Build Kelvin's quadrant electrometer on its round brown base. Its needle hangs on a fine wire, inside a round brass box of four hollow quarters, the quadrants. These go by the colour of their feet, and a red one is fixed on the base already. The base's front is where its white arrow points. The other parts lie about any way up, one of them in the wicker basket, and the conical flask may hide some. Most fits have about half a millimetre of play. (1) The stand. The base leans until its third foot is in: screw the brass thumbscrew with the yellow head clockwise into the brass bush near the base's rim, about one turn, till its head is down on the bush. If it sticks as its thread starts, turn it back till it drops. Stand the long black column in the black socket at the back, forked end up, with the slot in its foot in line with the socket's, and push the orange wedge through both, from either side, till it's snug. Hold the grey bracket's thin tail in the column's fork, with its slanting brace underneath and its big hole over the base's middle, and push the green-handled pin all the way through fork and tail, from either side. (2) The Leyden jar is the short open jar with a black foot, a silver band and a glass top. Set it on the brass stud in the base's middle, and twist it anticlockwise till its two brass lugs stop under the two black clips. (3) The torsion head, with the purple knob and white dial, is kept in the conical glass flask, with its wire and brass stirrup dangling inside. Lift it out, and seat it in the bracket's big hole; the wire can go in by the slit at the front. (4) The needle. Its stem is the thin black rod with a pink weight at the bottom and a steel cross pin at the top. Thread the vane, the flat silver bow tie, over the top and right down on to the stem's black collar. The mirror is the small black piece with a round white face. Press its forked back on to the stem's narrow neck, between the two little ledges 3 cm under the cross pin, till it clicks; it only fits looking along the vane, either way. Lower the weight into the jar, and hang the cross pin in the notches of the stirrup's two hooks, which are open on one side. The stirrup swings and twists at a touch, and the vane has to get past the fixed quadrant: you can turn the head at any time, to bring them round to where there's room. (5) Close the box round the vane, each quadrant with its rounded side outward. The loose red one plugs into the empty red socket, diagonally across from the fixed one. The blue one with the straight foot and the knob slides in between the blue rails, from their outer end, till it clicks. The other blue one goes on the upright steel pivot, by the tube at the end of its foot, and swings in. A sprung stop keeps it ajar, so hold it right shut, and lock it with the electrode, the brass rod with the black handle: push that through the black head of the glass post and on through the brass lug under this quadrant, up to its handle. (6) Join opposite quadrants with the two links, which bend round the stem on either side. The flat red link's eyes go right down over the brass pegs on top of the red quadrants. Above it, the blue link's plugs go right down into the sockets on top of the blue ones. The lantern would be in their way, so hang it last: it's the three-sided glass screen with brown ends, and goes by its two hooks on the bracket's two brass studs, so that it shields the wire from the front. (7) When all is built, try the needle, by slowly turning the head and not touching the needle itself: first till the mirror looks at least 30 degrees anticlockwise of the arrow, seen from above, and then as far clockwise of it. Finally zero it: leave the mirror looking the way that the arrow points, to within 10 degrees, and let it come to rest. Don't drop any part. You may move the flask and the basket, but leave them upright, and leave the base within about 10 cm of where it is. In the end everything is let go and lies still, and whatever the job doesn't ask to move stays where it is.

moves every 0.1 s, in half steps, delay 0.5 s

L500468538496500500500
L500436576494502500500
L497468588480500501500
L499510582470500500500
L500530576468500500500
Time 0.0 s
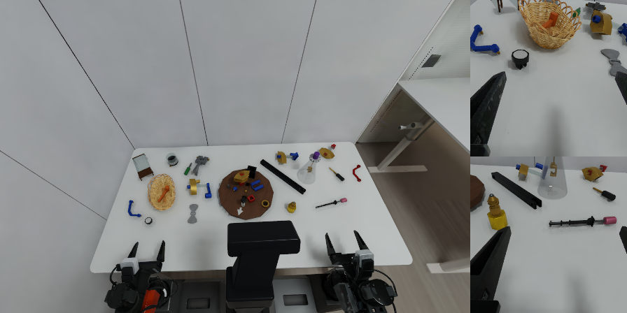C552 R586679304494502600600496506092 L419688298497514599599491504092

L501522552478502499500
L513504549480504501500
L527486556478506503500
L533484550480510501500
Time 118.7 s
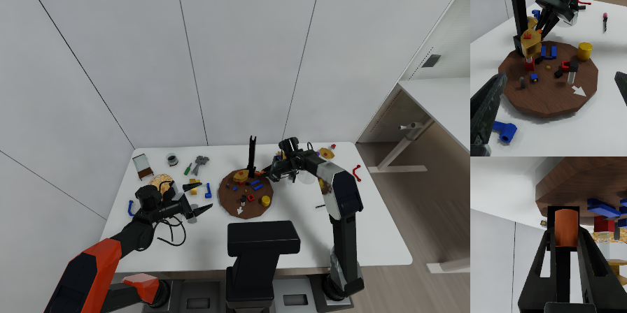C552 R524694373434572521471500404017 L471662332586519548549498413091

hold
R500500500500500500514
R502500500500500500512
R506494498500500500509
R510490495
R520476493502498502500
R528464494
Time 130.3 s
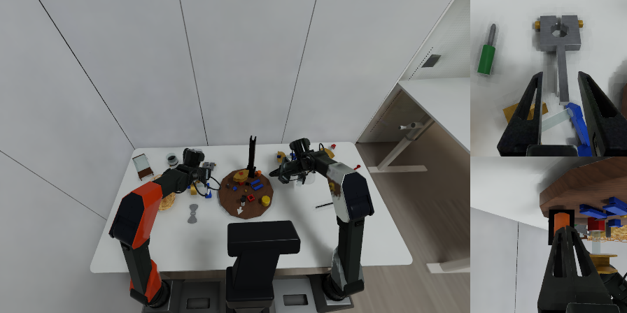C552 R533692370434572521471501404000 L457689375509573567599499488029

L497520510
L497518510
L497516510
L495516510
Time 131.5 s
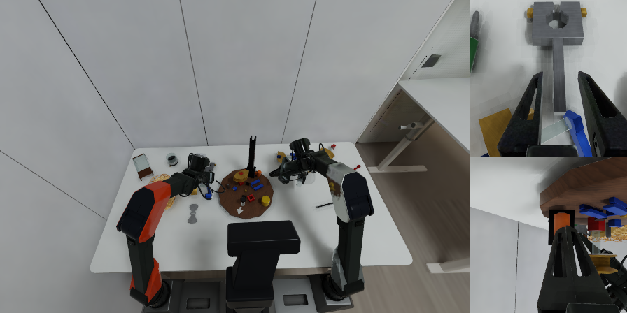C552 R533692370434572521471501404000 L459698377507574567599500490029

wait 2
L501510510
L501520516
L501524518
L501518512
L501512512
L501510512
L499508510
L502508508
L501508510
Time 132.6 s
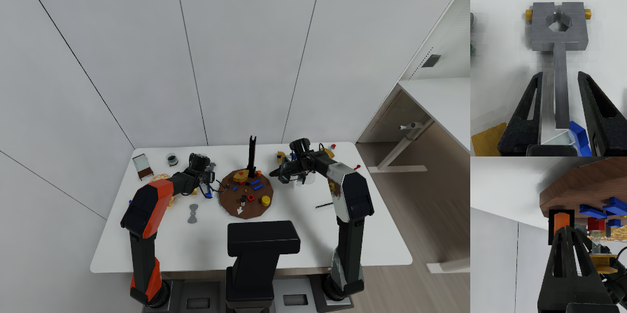C552 R533692370434572521471501404000 L459701379507575566599500489029

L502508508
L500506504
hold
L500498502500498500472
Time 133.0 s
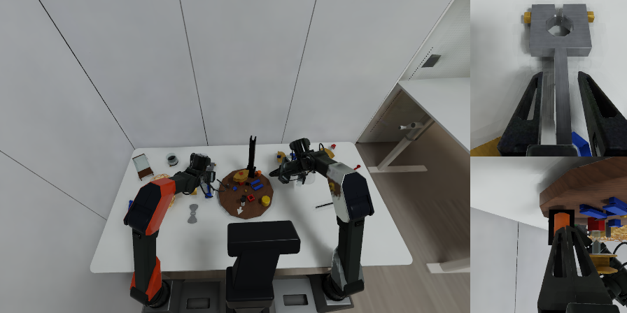C552 R533692370434572521471501404000 L459703381507575566599500489029

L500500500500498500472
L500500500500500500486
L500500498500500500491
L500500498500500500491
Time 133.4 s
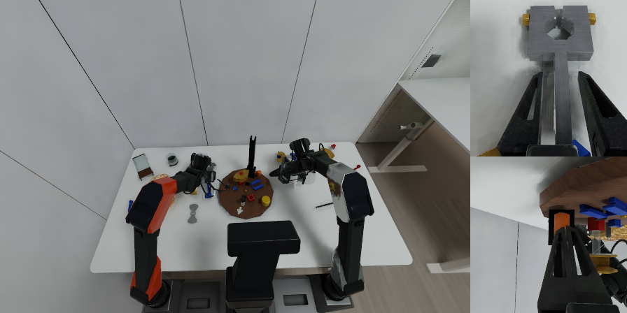C552 R533692370434572521471501404000 L459704382507575566599500489029

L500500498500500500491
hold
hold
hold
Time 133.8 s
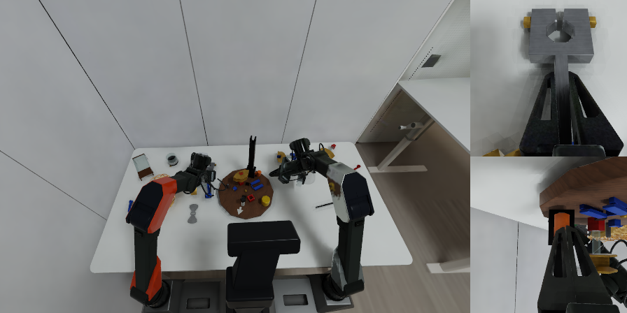C552 R533692370434572521471501404000 L459704383507574567599500490010

hold
L502484498
L504468498
L504456500
L504446506
L506456508506500496491
L504474508506500496491
L504486506
L502488504
L502488504
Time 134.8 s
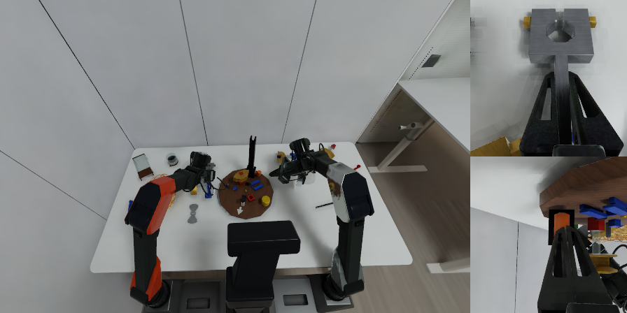C552 R533692370434572521471501404000 L459701382506576564599501490010

L502488504
L502490504
L502492504
L502496502
L500496502
hold
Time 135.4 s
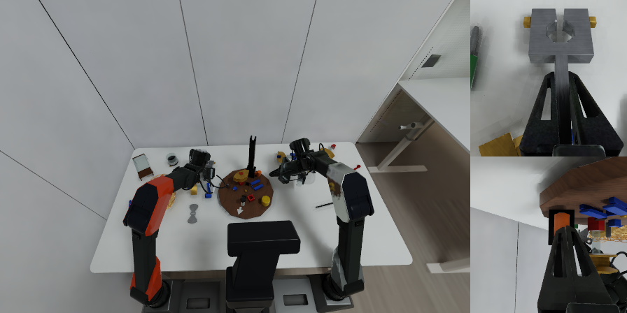C552 R533692370434572521471501404000 L459698382506575565600500490010

hold
hold
hold
R496470494510488503500 L513478487502514496491
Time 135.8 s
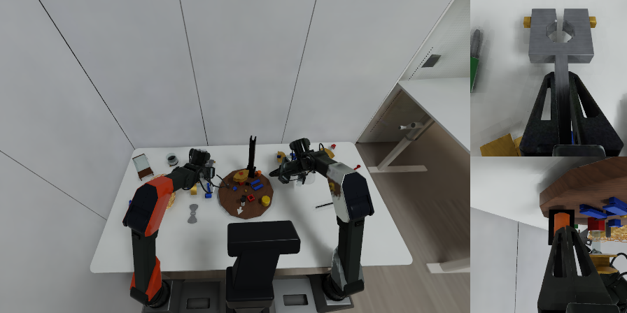C552 R533692370434572521471501404000 L459697382507575566600500490010

R493440486518476505500 L524458471502528492491
R491418483522472507500 L528444462505534490491
R491414485524472507500 L526446457503534490491
R491418485524472507500 L527452455501534490491
R491420485522472507500 L527454455501534490491
R489430481522472507500 L526454457501534490491
R485440479522472507500 L528452460501534490491
R483462475518472505514 L528450462503532490491
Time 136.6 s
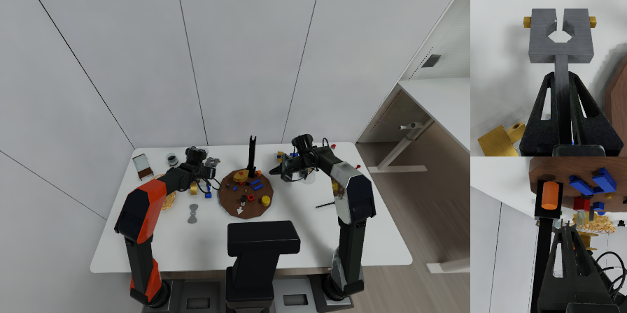C552 R532682367429568517487510401000 L466688377525571565595494470010

R483472475518470505506 L528452460503534490491
R483486479516470505505 L533460456503536490491
R485496485516470507500 L535466456503534490491
R485502485514468507505 L533476456503534488491
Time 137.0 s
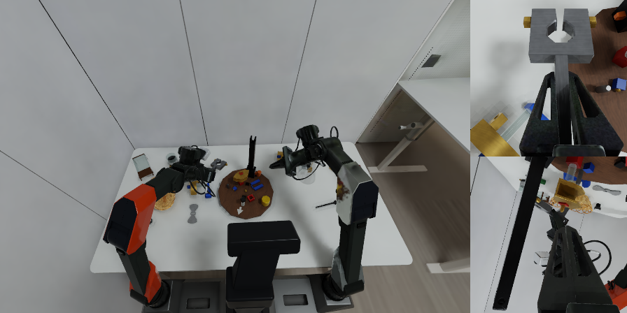C552 R530667364423562512506526404000 L472679368546568557584488447010

R487504483514470507500 L530484458505532488491
R485508485514472509507 L528492460507530486491
R485508483514470509505 L528498460509532484491
R483506481515470511507 L528504460509532484491
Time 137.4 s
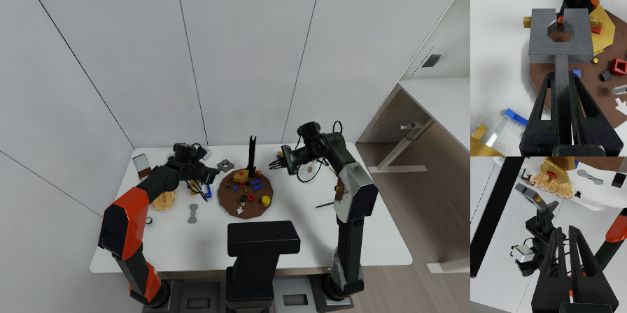C552 R528661359419558504524540412006 L479669360564563545567484427010

R483510483515472513505 L528508460509530484491
R483514479515474513507 L530512458509532484491
R483514475515474513505 L531514456509532484491
R484510471517474515507 L531518456507532484491
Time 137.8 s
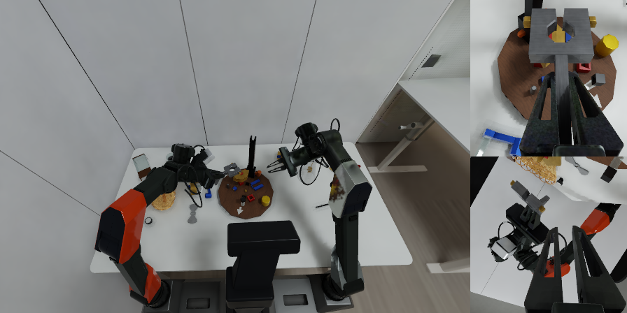C552 R526660356416554493539552424013 L485665352578553532547483413010

R484506471517476517505 L532520458507532484491
R484504471517476517500 L532522458507532486491
R484502471519476517500 L532524458507532486491
R483506473517480517500 L530522460507530486491
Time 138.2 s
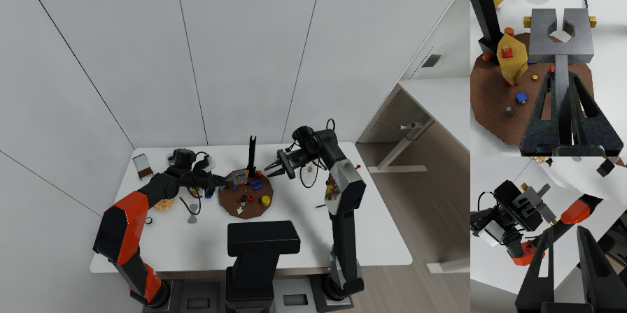C552 R523661352414548484547566441021 L491664344590541517524486404010

R485508475513484515500 L526520465505526488491
R489504479511486513500 L520518473502520492491
R489498477513486515500 L511514485500510496491
R489502479513488515500 L504510492
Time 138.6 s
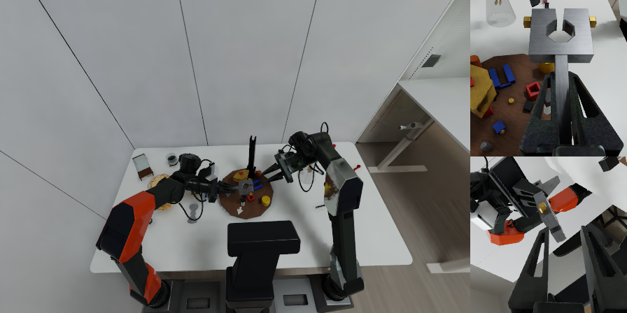C552 R520661347412540475547579461026 L498665336596529499501494400010

R489506479511488513500 L500508496
R491500485508492508500 L500508496
R491500485506494508500 L500508496
R491502483509492513500 L500508496
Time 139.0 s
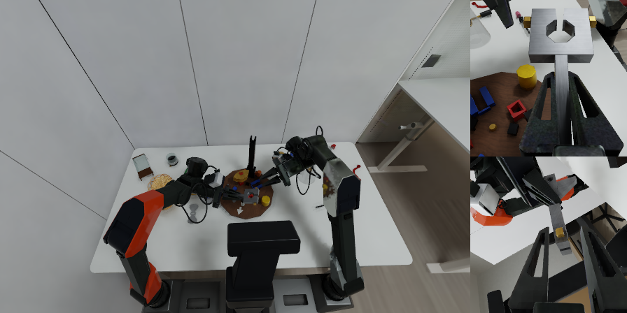C552 R518662344411534470542587475026 L502667330596522485485500401010

R491500479511490513500 L500506498
R491500483509492511500 L500504498
R493500490506494506500
R496500494
